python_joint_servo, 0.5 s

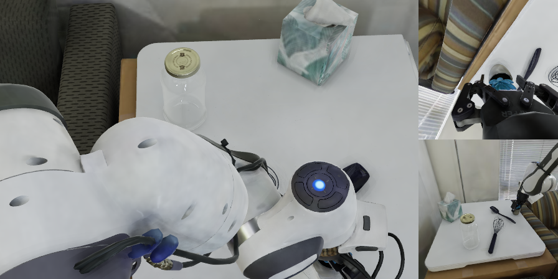R joints -16 51 6 -102 -3 168 -12, 687 -121 39, 26 0 -97, 0 100 0, 88. Camera 272 -341 1002, 34 46 -82, 81 -59 0
arm.servo_j([-0.278, 0.895, 0.097, -1.787, -0.045, 2.929, -0.212])
arm.gripper.move(0.088)

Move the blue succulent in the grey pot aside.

arm.servo_j([-0.278, 0.892, 0.095, -1.790, -0.052, 2.929, -0.203])
